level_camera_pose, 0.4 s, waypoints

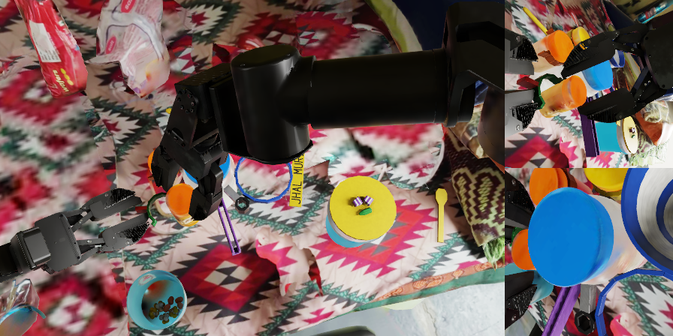R -119 719 213, -28 91 -31, 73 -1 -69, 51. L -193 733 198, 76 42 49, 41 27 -87, 18. Camera 865, 0 94 35, 100 0 0
R470680303472591469573499431051 L452683300576542549541527413018

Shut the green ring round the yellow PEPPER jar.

R470680303472591469573499431010 L459685292559542568564526428019
